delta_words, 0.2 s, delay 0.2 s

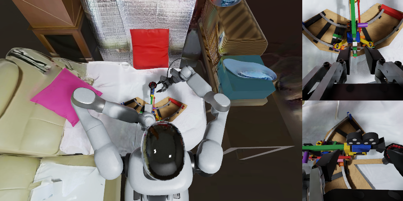R 44 1113 715, -71 70 1, 8 7 99, 83. L -13 1083 469, 7 85 52, 99 -1 -10, 27. Camera 1396, 0 88 47, 100 1 0

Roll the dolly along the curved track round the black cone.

R right 39 up 14 near 29 tipaway 1 cw 4 open 1 L left 5 down 17 near 27 tipaway 3 cw 8 tipright 3 open 4
